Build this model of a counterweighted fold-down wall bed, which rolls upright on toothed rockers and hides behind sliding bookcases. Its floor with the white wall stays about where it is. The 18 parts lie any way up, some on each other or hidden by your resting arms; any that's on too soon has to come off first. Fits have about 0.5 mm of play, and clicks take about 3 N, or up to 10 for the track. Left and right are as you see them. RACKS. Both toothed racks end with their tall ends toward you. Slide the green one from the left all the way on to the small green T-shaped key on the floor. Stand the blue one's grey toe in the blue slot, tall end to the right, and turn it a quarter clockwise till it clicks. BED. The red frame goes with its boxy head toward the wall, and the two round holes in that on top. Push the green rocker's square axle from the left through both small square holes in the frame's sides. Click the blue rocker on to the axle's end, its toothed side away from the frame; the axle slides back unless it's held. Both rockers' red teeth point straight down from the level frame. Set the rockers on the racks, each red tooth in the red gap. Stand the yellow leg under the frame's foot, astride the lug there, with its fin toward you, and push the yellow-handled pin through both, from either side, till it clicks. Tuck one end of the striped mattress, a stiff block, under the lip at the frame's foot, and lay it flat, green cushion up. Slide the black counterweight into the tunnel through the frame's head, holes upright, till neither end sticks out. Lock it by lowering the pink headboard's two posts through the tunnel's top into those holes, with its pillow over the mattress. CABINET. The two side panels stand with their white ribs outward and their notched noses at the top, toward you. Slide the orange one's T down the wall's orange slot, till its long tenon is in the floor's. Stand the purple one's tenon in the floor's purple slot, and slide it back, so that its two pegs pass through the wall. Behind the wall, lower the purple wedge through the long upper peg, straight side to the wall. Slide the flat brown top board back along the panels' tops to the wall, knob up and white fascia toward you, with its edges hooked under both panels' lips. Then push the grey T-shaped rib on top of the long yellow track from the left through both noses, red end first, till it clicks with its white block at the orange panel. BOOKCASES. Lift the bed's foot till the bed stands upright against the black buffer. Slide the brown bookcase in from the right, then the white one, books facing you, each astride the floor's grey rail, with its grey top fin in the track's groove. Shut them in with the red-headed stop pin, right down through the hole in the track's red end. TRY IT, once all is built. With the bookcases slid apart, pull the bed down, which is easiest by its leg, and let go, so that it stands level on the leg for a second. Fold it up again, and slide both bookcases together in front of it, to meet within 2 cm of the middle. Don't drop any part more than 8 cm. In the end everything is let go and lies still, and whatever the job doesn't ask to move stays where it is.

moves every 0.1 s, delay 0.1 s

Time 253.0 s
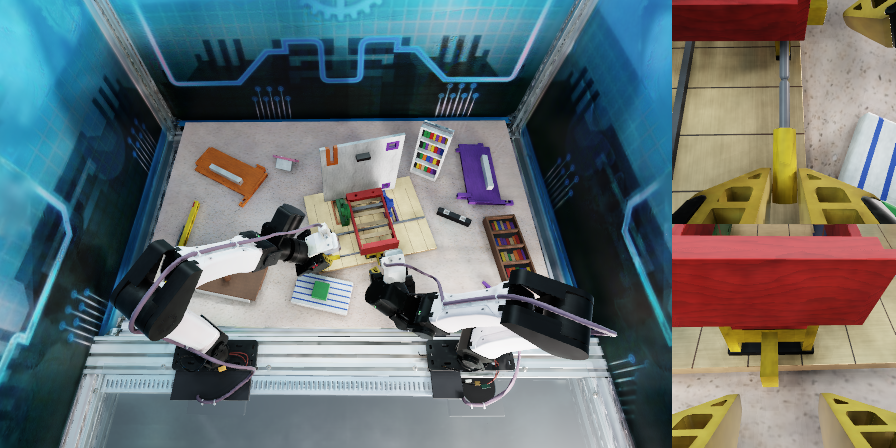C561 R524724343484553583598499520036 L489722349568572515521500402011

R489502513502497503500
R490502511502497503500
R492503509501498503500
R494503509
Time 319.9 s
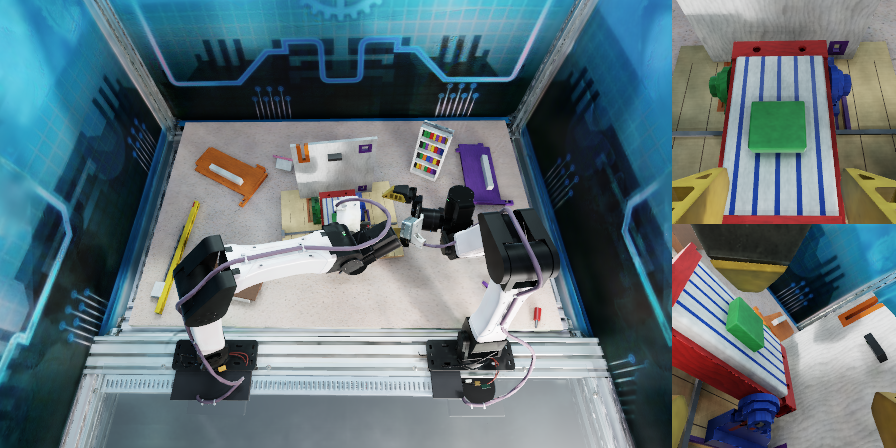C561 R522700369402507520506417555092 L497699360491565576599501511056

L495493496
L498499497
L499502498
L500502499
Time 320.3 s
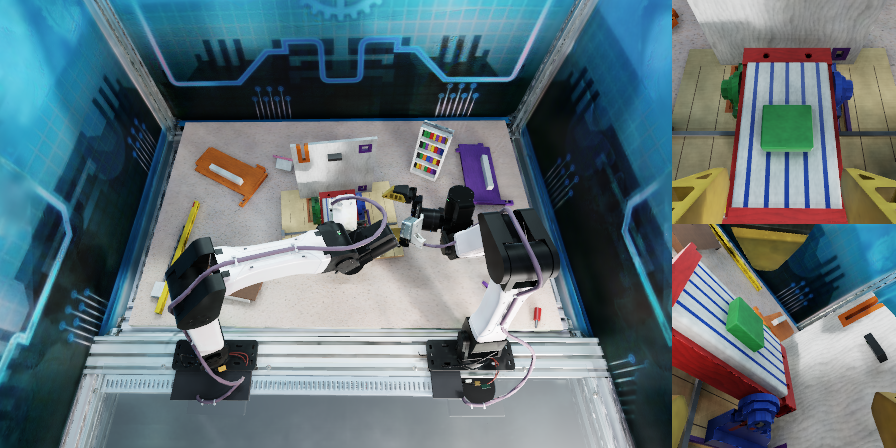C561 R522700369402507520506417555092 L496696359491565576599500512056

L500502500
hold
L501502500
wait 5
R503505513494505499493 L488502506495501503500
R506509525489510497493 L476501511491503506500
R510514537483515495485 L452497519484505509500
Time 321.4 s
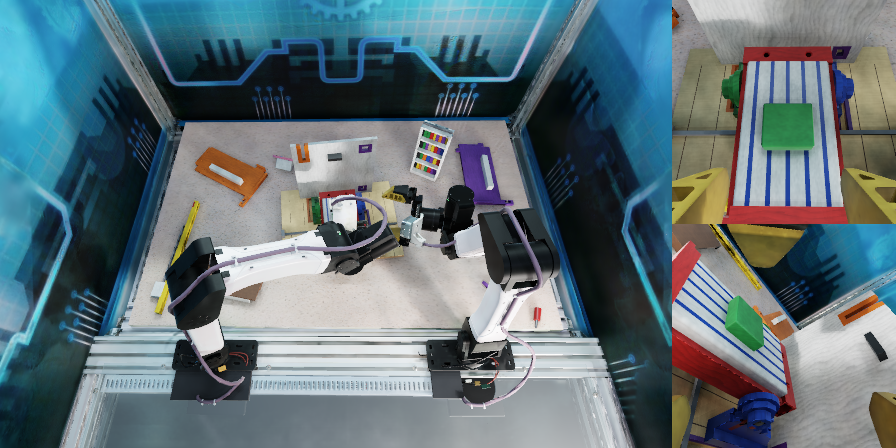C561 R522700370402507521506417556087 L495696359490565575599502511056

R514519543478518493489 L430493524478506510500
R516524540475519492485 L418490517475509508500
R518527536473519492490 L420493507473513507500
R521530531472519491484 L423496492472519504500
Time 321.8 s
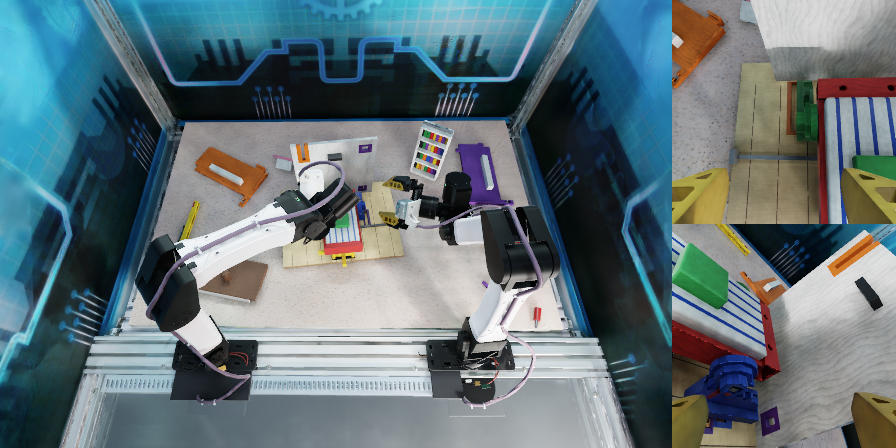C561 R524702382407516533510425565068 L472690369484574565599510513056

R524531529472520490489 L424498483472523501500
R526531525472519489484 L426495470475527497500
R528532521472519488489 L431491461479530492500
R529531515472518487492 L445488450486533489500
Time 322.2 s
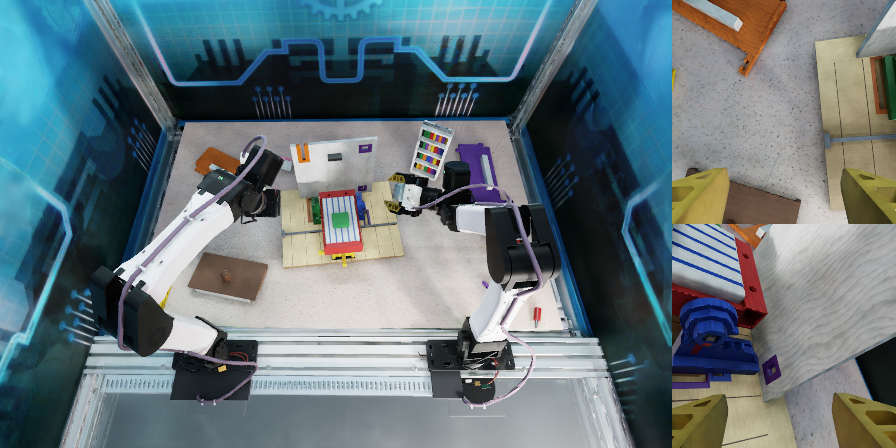C561 R529707391416533543516439578048 L442685368487586549599514502056

R530531510472518487500 L455486444492535486500
R530530504472516487500 L474485440500537486500
R531528500473515487500 L487482441507538486500
R532525495474515486500 L503486452510534488500
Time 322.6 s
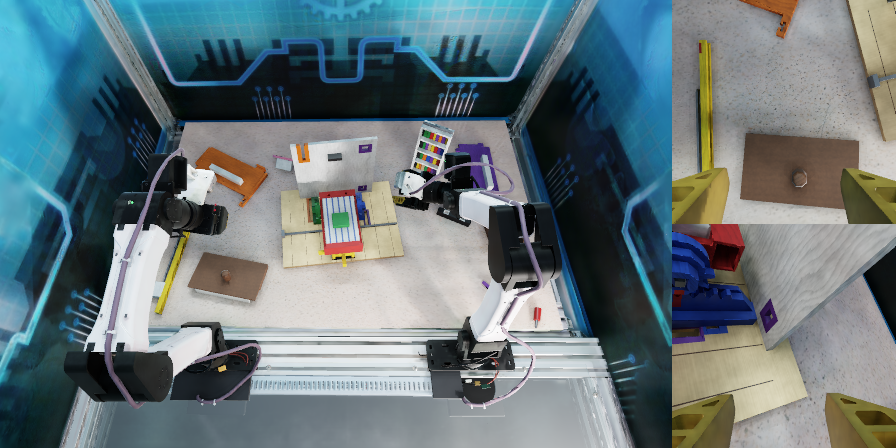C561 R535711396429553546521454586043 L419678352502589546598506484056

R534524490473514485500 L512489465511528490500
R537523487472515484500 L520496483508523491500
R541521486472515483500 L521500494505518492500
R545520486472516481500 L518501501503512492500
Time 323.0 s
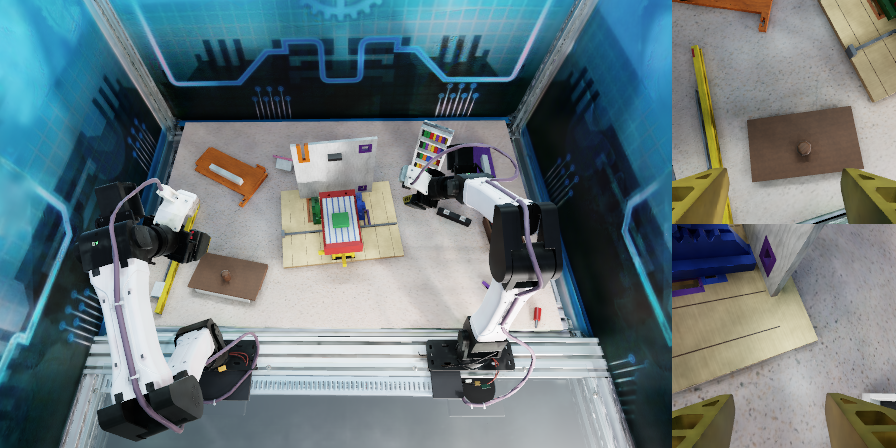C561 R544713396444571542527468591043 L416674341514585552594505466057

R548522485471516480500 L514500503503509493500
R549522481471515480500 L512500503503506493500
R549521477471514480500 L511500503502506493500
R548517473472513480500 L510500503502504493500
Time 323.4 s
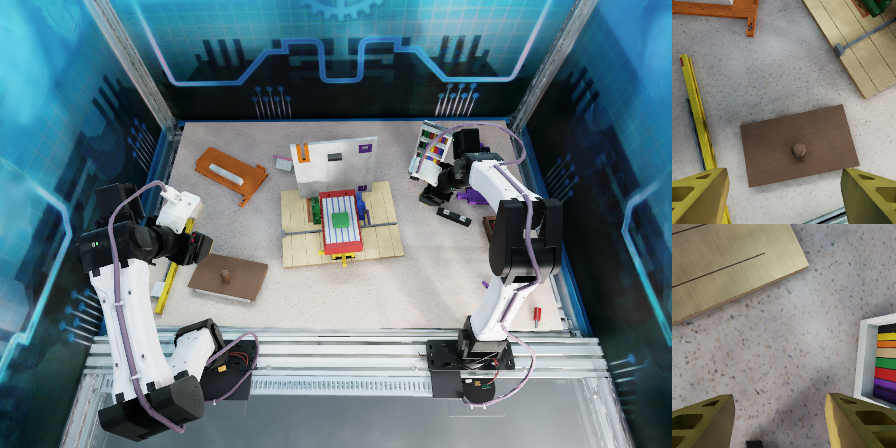C561 R556713396465587533534479592043 L418674340518584551592504461057

R546512471473512480500 L508498503502503495500
R547507468473511480500 L506499503501502496500
R549503464472510479500 L503499502501501498500
R543502466475509482500 L501499502
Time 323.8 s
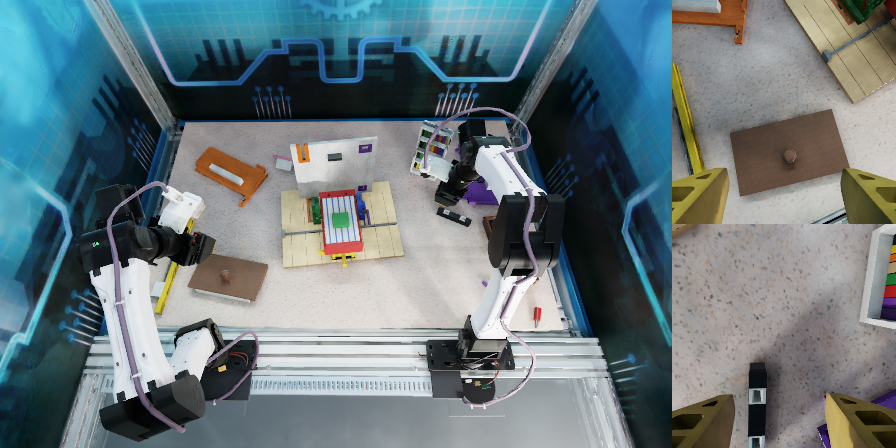C561 R568712392485597520541487591043 L420674341523582552591501458057

R535503469477507486500
R522507474482505491500
R514510480486504495500
R509512484489503498500
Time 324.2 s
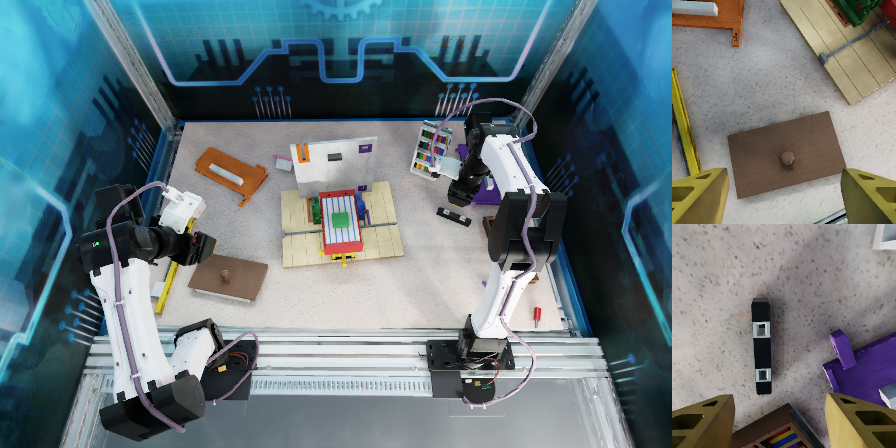C561 R576709388499600508544493590043 L421674341524582552591500458057

R507512488490503499500
R507512490491503499500
R507512491492503499500
R505510492494502500500
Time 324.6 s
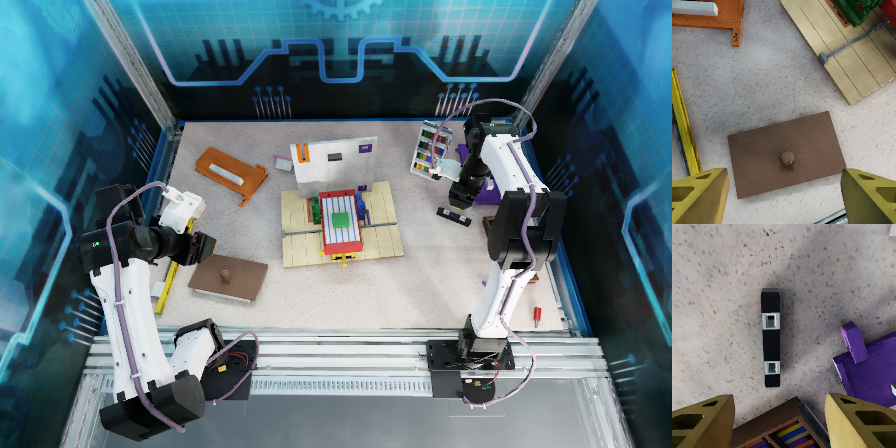C561 R577710386500600504545497589043 L421674341524582552591500458057

R503505494496501500500
R501502496
R500502498
hold
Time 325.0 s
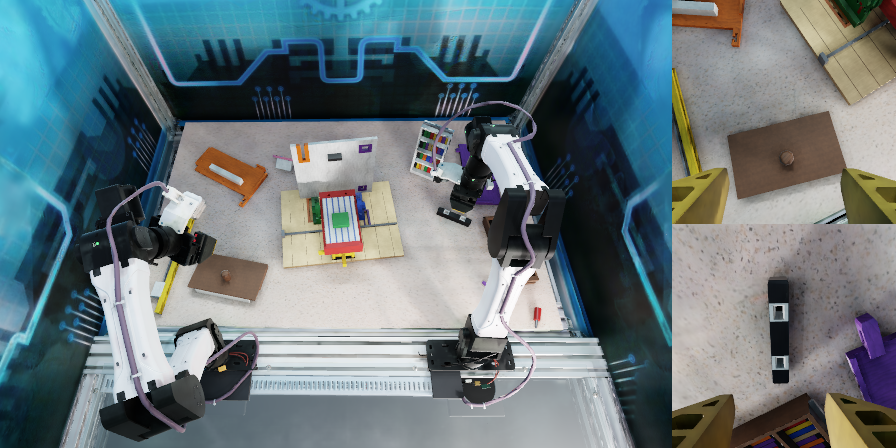C561 R578712384500600500546500589043 L421674341524582552591500458057

hold
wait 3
R500513503502500500500
R500526506503500500500
R500537506503500500500
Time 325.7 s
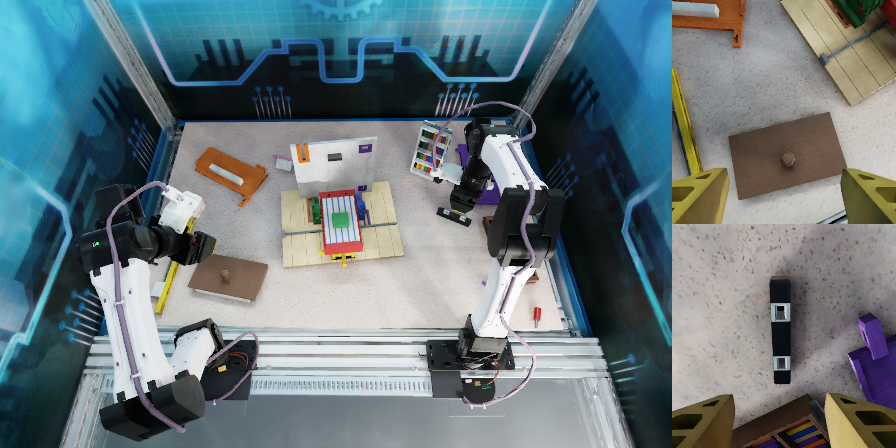C561 R578713384500600499546501589043 L420674341524582552591500458057

R500538508504500500500
R501533511506500500500
R501524512506500500500
R501520511506500500500
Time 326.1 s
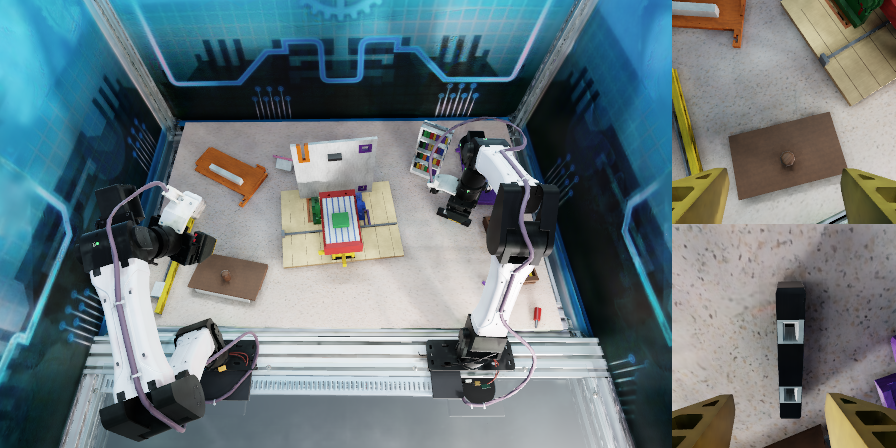C561 R578723383500600497546503589043 L420674341524582552591501458057

R501518509505500500500
R500518506503500500500
R500517505
R500514505
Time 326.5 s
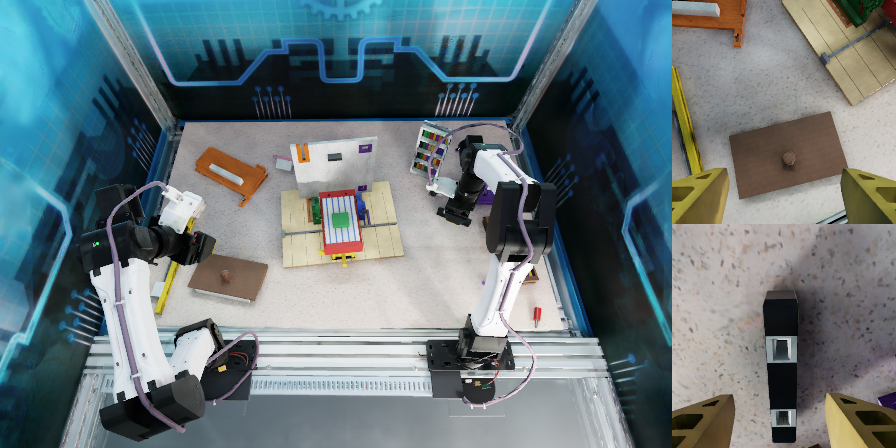C561 R578727384500600499546501589043 L420674341523582552591501458057

R500513503
R500513502
R500514501502500500500
R500512502
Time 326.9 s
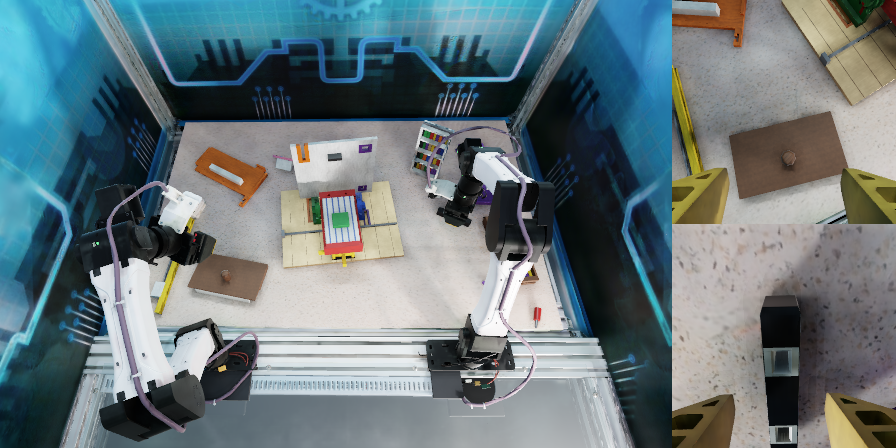C561 R578730383500600498546501589043 L420674341523582552591501458057

R500509503
R500507504
R500506503
R500506503
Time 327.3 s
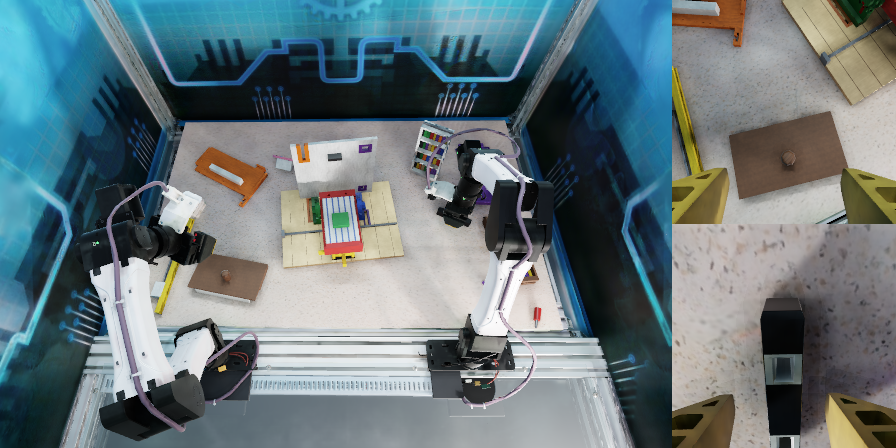C561 R578731383500600498546501589043 L420674341524582552591501458057

R500506503
R500505502
R501503502
R500501502
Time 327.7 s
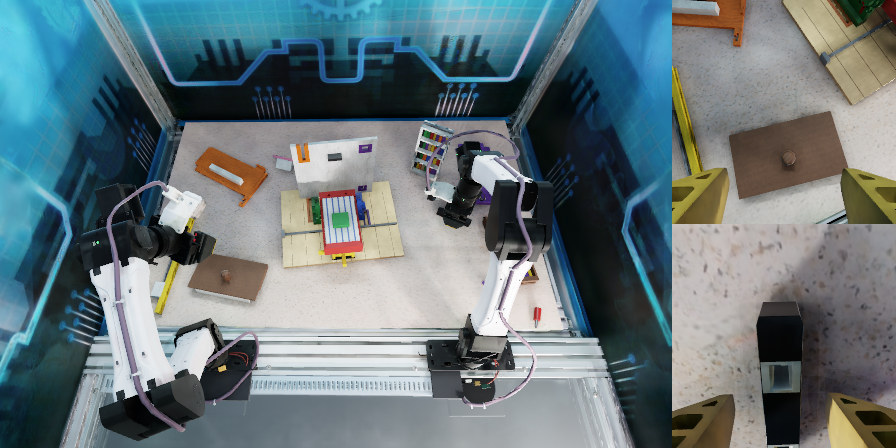C561 R578732384500600500546500589043 L420674341524582552591500458057

hold
hold
hold
hold
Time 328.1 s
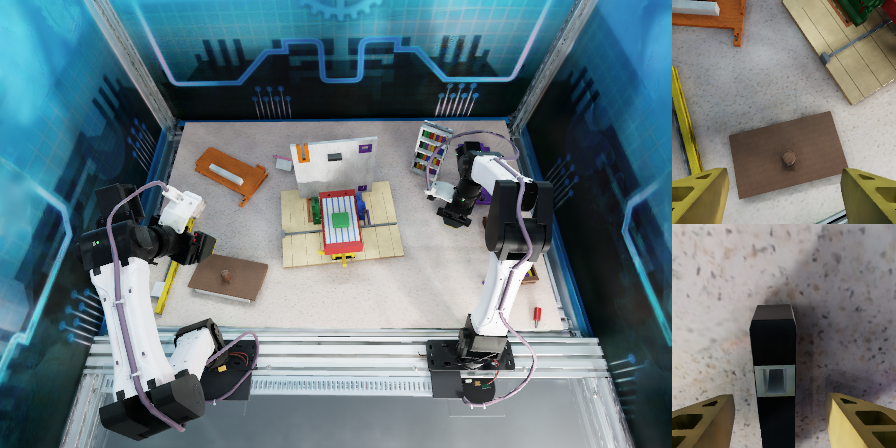C561 R578732384500600501546499589043 L420674341524582552591500458057

R500500499499500500460
R500500499499500500460
R500500499499500500480
R500499499499500500485
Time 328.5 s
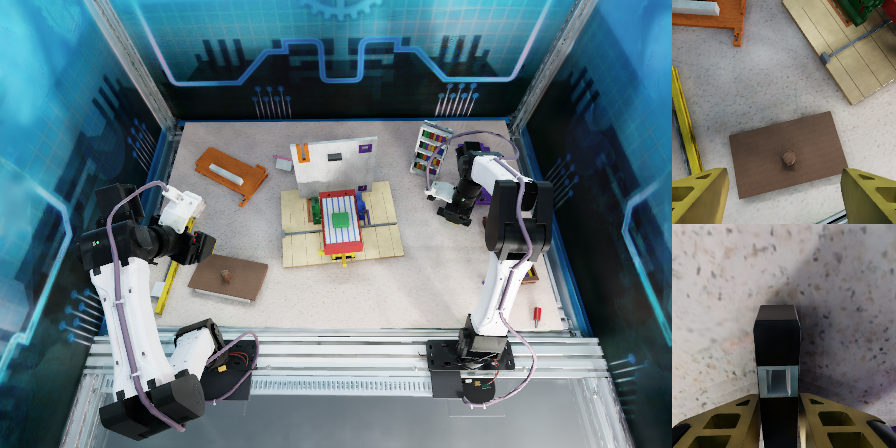C561 R578733384500600501546499589016 L420674341524582552591500458057

R500499499499500500485
R500500499499500500485
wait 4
R500491498 L511493508499497491500
R500483497 L521486516497494482500
R494471501503499499490 L542473529490490466500
